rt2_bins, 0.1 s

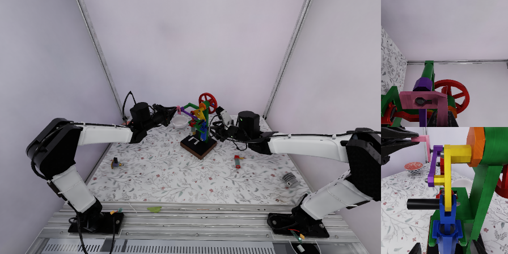R 346 -86 239, 65 71 -25, 74 -67 1, 46. L 430 103 288, 74 -67 0, 1 1 100, 9. Camera -176 4 666, 77 2 -64, 1 -100 -2

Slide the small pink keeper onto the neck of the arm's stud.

0 128 128 128 128 128 128 128 128 128 128 128 128 128 255
